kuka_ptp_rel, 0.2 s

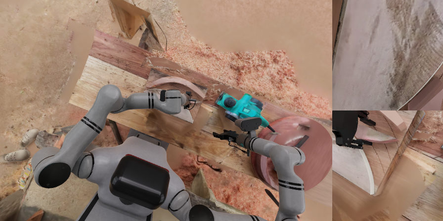R joints 35 44 -132 -86 -65 -77 162, 245 -320 164, -14 26 -95, 47 -83 -30, 62. L joints -80 -119 129 52 115 62 7, 342 -120 63, 11 -32 -94, 95 31 0, 41. Camera 313 14 908, -9 -4 -99, 39 -92 0

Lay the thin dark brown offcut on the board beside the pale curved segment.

R: GRIP(62.5)
L: PTP_REL {A1 -0.81, A2 1.41, A3 -0.69, A4 2.22, A5 -0.46, A6 1.88, A7 -1.36}
L: GRIP(41.8)
